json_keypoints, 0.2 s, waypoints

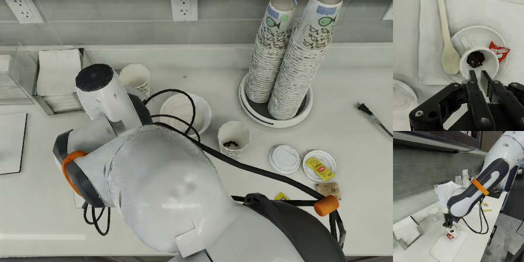R 519 392 81, 0 0 -100, -39 92 0, 15. Camera 204 157 893, 44 7 -89, 14 -99 -1
{"arm": {"points": [519.3, 392.8, 200.9, 526.1, 376.4, 81.0, 512.4, 408.3, 80.9]}}

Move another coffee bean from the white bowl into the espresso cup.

{"arm": {"points": [570.4, 348.4, 215.8, 575.2, 331.2, 95.9, 565.3, 364.8, 95.8]}}
